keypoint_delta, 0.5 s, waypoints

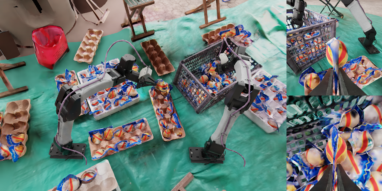R 530 842 654, -12 89 44, 97 1 24, 5. L 77 705 453, 95 26 -19, -19 -3 -98, 7. Camera 966, 2 88 47, 100 -2 0

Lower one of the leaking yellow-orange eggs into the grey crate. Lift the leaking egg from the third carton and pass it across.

R499500500484500496520500504 L500498499501500506499500498
